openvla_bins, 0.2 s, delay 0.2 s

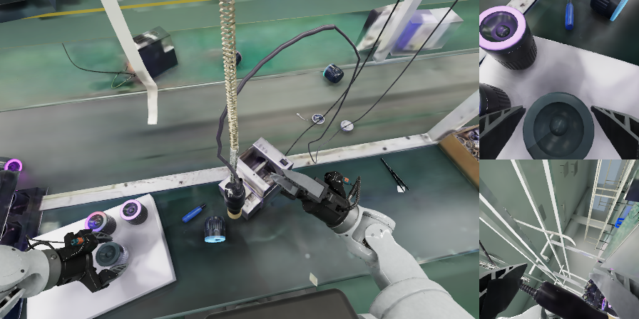R 85 37 512, -83 -55 -12, -21 11 97, 78. L -317 239 610, 35 17 92, 66 66 -36, 78. Camera 726, 0 -48 -88

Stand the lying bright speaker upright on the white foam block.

128 128 128 128 128 128 255 124 123 110 131 137 145 255
